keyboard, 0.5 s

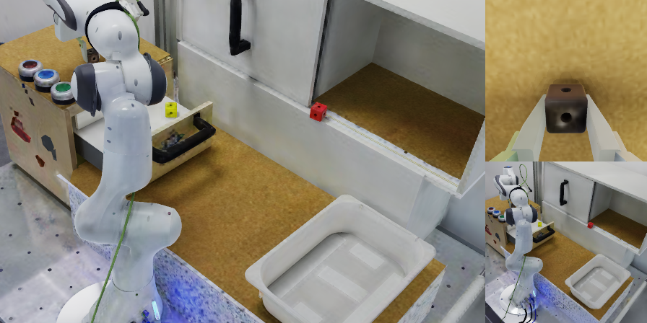R -408 1009 1668, -1 100 -1, 76 1 65, 34. Camera 1242, 3 64 76, 100 -5 0

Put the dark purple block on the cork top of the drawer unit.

> f3 x34
